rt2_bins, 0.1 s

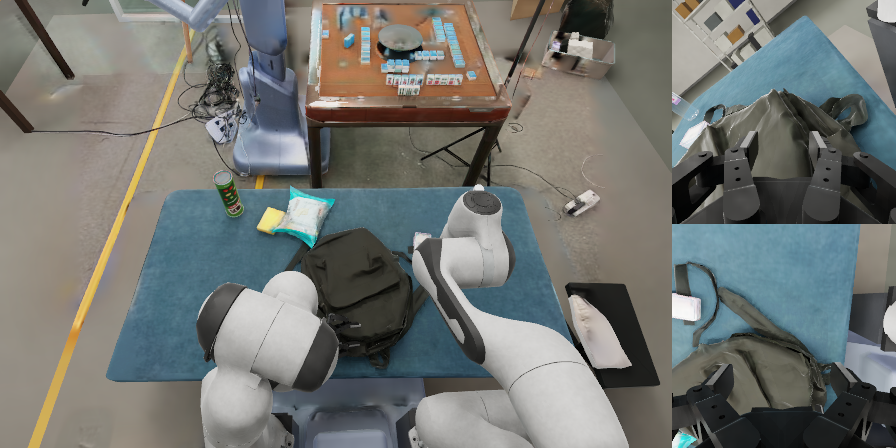R 336 -243 315, 0 -1 -100, -100 -1 0, 85. L 263 -20 82, 18 -90 -39, -82 9 -57, 46. Camera -80 41 1226, 54 -1 -84, -3 -100 0

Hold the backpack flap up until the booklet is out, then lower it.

0 128 128 128 128 128 128 0 128 127 126 129 128 128 117
